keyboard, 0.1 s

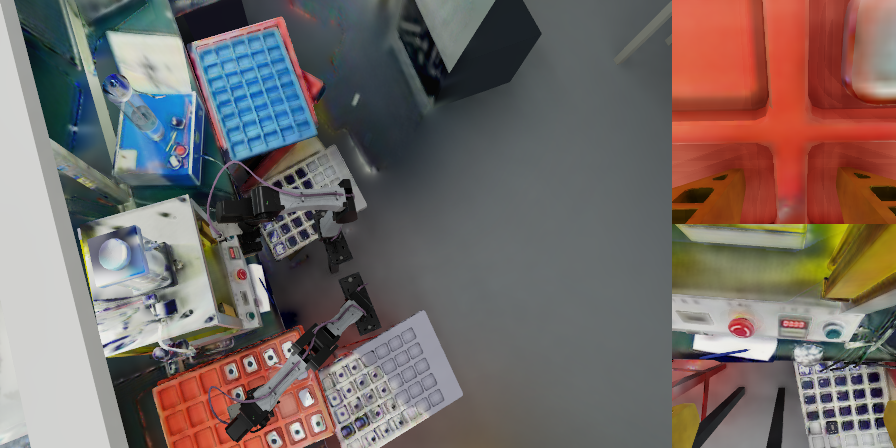R -285 1306 296, -42 89 -19, -39 1 92, 94. L -240 1551 -198, -9 100 -3, -36 -1 93, 47. Camera 1615, 0 97 25, 100 0 0

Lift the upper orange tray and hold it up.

L> x46
